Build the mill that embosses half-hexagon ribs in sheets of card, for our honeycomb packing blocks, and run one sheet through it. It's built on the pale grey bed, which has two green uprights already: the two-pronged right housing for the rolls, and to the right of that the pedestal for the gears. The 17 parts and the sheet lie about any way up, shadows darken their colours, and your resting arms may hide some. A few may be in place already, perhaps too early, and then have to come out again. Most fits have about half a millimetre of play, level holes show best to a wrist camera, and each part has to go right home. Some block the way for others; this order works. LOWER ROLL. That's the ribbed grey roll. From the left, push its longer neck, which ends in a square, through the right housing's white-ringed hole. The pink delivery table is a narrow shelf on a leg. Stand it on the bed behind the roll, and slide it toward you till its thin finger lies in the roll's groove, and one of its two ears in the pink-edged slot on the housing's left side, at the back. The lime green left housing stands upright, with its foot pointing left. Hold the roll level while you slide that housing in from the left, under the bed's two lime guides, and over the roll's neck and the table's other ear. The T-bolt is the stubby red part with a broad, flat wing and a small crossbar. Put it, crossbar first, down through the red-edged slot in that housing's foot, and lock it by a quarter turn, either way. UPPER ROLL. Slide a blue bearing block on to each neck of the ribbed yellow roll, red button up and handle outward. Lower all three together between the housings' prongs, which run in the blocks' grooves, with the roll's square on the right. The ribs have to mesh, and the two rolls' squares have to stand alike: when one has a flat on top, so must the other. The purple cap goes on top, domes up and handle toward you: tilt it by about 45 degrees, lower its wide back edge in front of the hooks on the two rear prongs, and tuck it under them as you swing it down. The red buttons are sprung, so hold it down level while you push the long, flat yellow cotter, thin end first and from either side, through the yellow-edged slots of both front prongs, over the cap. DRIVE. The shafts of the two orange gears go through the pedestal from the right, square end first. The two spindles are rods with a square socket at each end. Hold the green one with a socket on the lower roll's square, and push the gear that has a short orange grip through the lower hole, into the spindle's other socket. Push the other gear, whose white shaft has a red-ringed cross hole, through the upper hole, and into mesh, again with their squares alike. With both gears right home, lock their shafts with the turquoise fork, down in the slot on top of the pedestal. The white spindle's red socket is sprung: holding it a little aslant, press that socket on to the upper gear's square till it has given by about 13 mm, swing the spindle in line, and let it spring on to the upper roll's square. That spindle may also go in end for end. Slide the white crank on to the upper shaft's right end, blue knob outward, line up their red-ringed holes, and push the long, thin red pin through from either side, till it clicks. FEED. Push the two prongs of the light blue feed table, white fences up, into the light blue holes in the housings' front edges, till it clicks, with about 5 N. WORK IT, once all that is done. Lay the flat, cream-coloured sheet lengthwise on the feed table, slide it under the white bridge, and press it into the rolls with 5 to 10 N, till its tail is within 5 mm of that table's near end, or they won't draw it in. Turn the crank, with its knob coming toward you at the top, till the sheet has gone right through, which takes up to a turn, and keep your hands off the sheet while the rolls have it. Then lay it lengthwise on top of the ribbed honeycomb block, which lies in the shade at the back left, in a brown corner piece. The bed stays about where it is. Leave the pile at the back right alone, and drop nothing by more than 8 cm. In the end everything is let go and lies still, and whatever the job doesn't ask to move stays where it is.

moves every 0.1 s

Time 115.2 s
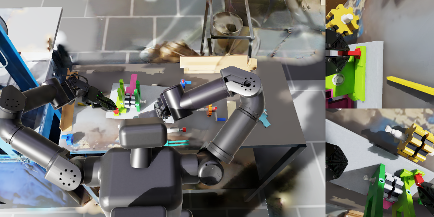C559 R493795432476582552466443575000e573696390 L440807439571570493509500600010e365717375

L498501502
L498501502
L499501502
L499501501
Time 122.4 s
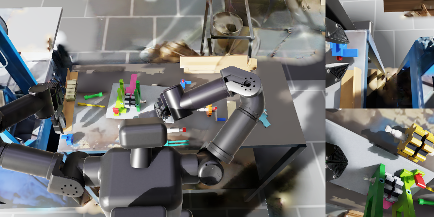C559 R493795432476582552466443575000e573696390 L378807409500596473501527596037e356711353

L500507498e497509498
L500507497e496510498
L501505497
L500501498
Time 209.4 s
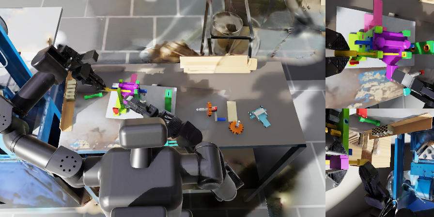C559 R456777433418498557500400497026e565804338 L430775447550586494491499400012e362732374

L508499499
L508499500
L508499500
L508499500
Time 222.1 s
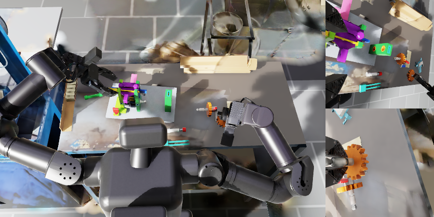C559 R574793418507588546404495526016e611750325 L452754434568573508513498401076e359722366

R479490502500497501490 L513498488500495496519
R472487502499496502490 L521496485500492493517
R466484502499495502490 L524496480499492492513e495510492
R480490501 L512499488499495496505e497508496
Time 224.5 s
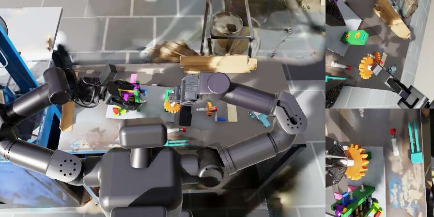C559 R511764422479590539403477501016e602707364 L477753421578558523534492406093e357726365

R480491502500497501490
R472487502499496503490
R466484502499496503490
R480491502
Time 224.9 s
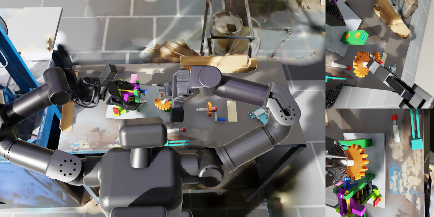C559 R501759423475589537403474496016e596700370 L477753421578558523534492406093e357726365

R479491502500497502490
R473489502499497503490
R471487502499496502490
R481492501
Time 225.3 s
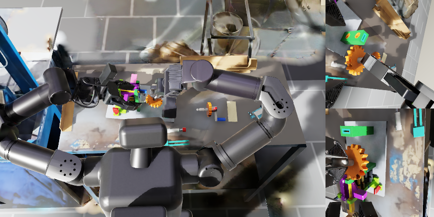C559 R492754423471589535404471493016e591696374 L476753421578558523534492406093e357726365

R484494501500498501490
R485494501499498502490
R486494501
R489496500500498501490
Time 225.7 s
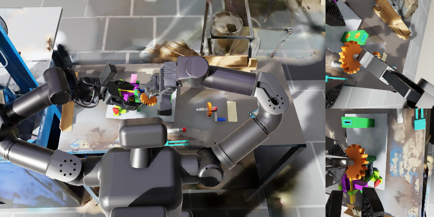C559 R486752424468588534405470491016e587694376 L476753421578558523534492406093e357726365

R490497500
R493497500
R493498500499499501490
R493497501
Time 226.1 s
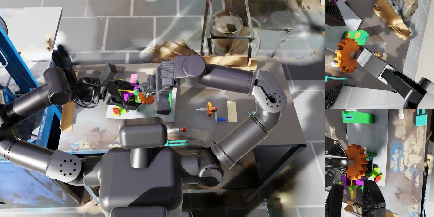C559 R483750424467588534406469490016e585692377 L476753421578558523534492406093e357726365

R493498500
R493498499
R496499500
hold
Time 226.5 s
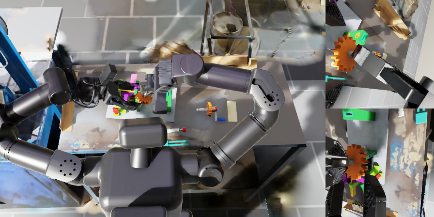C559 R481750424467588533406469490016e584692378 L476753421578558523534492406093e357726365

hold
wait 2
L503502501
L506504502
L511507502
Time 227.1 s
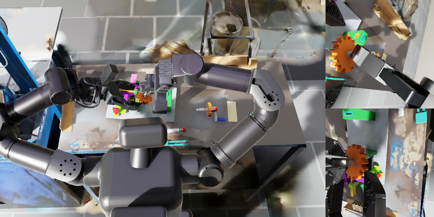C559 R481750424467588533406468490016e584692378 L478754422578557524534493406093e358726366

L513507503
L510506501
L508505502
L507505502
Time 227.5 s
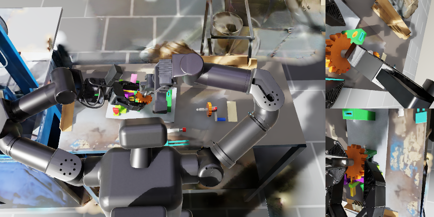C559 R481750424467588533406468490016e584692378 L481756422578558524534493406093e360726369

L507505502
L507505502
L507505502
L506505501
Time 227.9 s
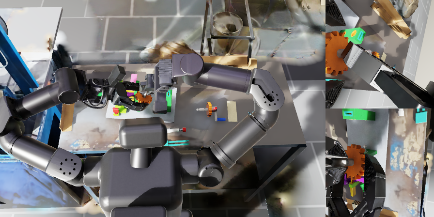C559 R481750424467588533406468490016e584692378 L484758423578558524534493406093e361727372

L505503501
L503502501500501500466
L502501501500501499466
L501500500500500499472
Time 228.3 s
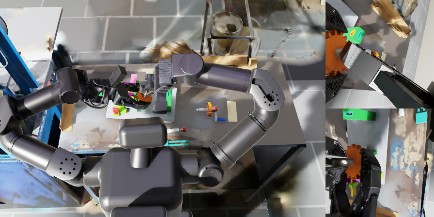C559 R481750424467588533406469490016e584692378 L485759423579557523533493406074e361727372

L500500500500500500487
L500500500500500500487
L500500500500500500486
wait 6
R500501499500500500520
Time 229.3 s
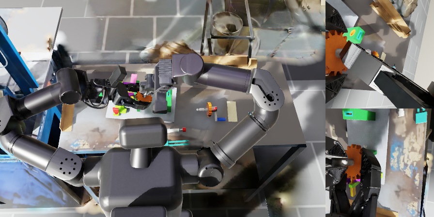C559 R481750424467588533406468490017e584692378 L485759423579557523533493406074e361727372

R500501500500500500520
R500501500500500500517
R501500501500500500507
hold
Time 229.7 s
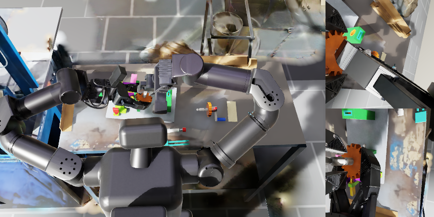C559 R481750424466588533406468489034e584692378 L485759423579557523533492406074e361727372

hold
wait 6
R502492504
R505484508
R506474513
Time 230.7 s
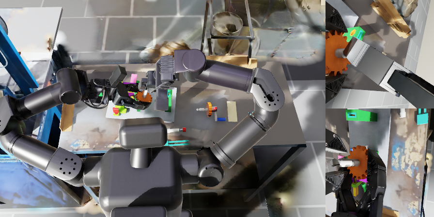C559 R483746426467589532406468489035e584692378 L485759423579557523533492406074e361727372

R507468515500501501500
R507468515500501502500
R507473508496503508500
R507477502492506513500
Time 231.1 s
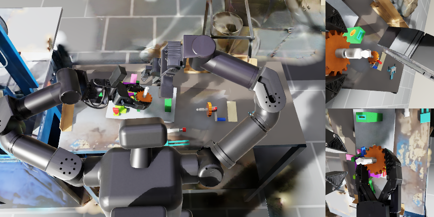C559 R486735430461587529408461494035e586693377 L485759423579557523533492406074e361728372

R509488492491507516500 L500500495499498496490
R508498484490507516500 L500500490499497492490
R506508478490507515500 L499504483498495487490
R504511478490507515500 L498505480497493484490
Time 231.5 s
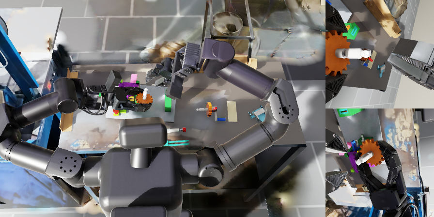C559 R488734424444580523420441510035e596701370 L486757419585545527536487408074e357731364

R504514477490507515500 L496509476495492484490
R503514478489507515500 L496508476495492483490
R503515477489507515500 L497509476495493483490
R503515478490507514500 L497512476495493483490
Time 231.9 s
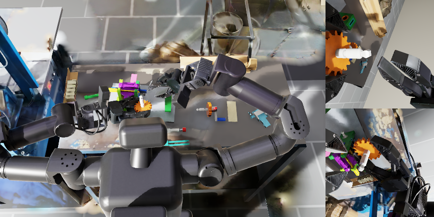C559 R489738415430569519436428527035e606712361 L485757411591523536541476412074e351737348

R503516479490506515500 L498517481495493483490
R502516480489506515500 L498522485493494483490
R503519482489507515505 L498525496493494482490
R503520483489507515505 L498525506493493482490
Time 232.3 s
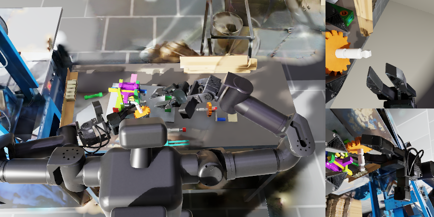C559 R490744408418554517456420542037e612726349 L484762409590501544541463417074e351744344

R503522485489507515500 L500526511493494483490
R503523488489507515500 L501522513494494483490
R502524490489507515500 L502520514495494482490
R502525493488507515500 L502520514495494482490
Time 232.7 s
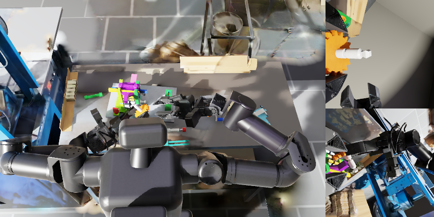C559 R491753405410538520479420556039e614738337 L482768416582481553538448423074e357758353

R502525495488506516500 L503520513496494483490e524548513
R503526498488506516500 L503518513496495483490e527548508
R504527502488507515500 L502516511496495485490
R503527504488507515500 L502513508497496488490
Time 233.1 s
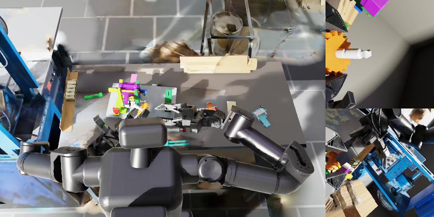C559 R492761405405519525503427568039e613743331 L482773422572466560531438428074e365773358

R502526505488507515500 L502506503499498493490
R502527505488506514500 L502503500
R502528505488506514500
R501528505488506515500
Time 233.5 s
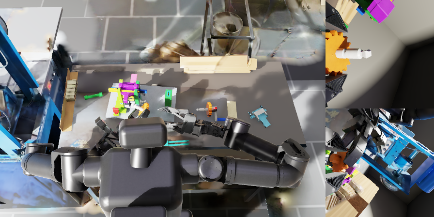C559 R494769409406501533526441576039e613741338 L483775423570463561529436429074e368777358

R500529504488506514500
R499529503489505512500
R498521500493502507500e489491548
R495518500495500504500e488496539
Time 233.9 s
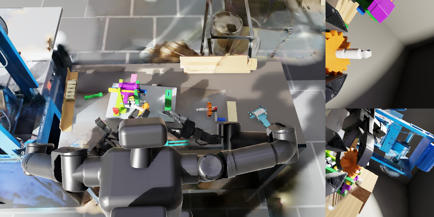C559 R494778411409491540540455580039e610737357 L483774422570463562529436429074e368777358

R495513504496501504500
R494513503496501503500
R494510502497500503500
R496506502
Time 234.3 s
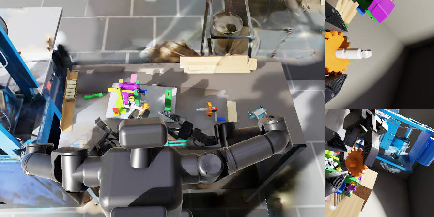C559 R492781412410488542543461581039e607738367 L483774422570463562529436429074e368777358

R495504502
R494501502
R492499503
R492499503
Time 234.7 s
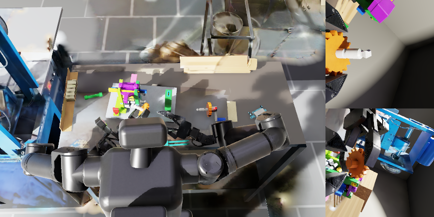C559 R490782414410488542543461581039e605739369 L483774422570463561529436429074e368777358

R495499501
R497500500
hold
hold
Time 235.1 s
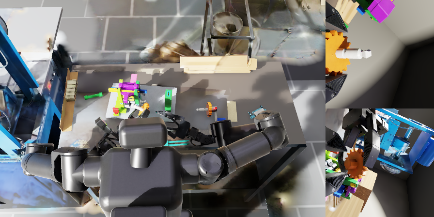C559 R489782414410488542543461581039e604739371 L483774422570463561529436429074e368777358

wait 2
R497498502
R494497504
R490496506
R488495507
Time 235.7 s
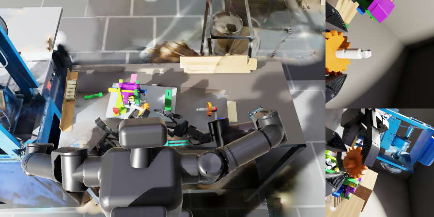C559 R487781416410488542543461581039e603739373 L483774422570463561529436429074e368777358

R491496504
R492497503
R492498503
R492498502
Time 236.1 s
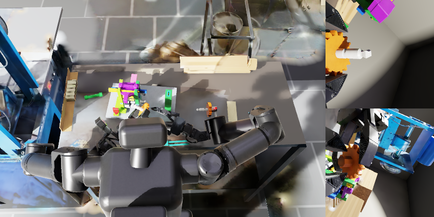C559 R483780417410488542543461581039e601738376 L483774422570463562529436429074e368777358

R493499502
R493499503
R492499503
R494499502
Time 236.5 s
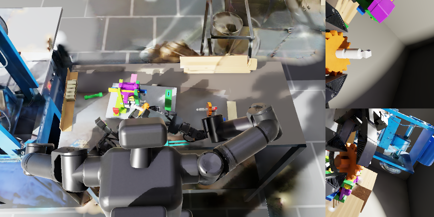C559 R481780418410488542543461581039e600738378 L483774422570463562529436429074e368777358

R497500500500500500469
R500500500500500500469
R500500500500500500477
R500499500500500500488
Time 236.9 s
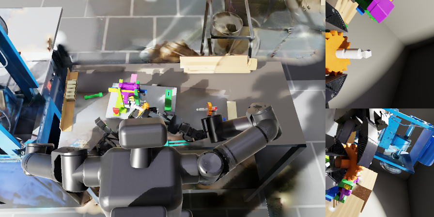C559 R480780419410488542543461581022e599738379 L483774423570463562529436429074e368777358

R500499500500500500488
R500499499500500500488
R500499499
R499499500
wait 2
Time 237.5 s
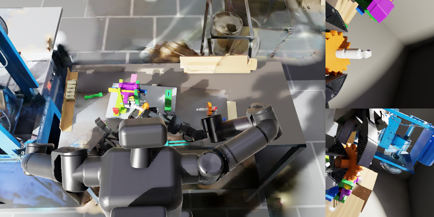C559 R480780419410488542543461581022e599738379 L483774423570463562529436429074e368777358

L501501500499501501520
L501501500499501501520
L499499500500500500517
L498498501501499500508
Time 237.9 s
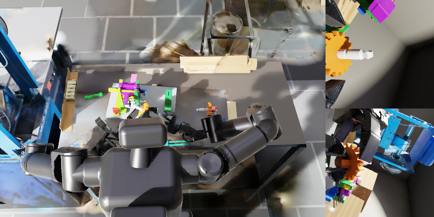C559 R480780419410488542543461581022e599738379 L483774422570464561529436429093e368776358

L499500500
hold
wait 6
R507496505502500496490
R514492510503500493490
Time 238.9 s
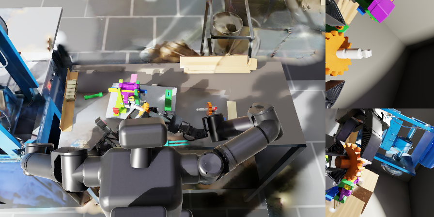C559 R482779419409491541541458581022e601736376 L483775422570464562530436429094e368776358

R523485518504502490490
R526483520505502488490
R525480521506502489490
R525480521505502490490 L498493498499501502500
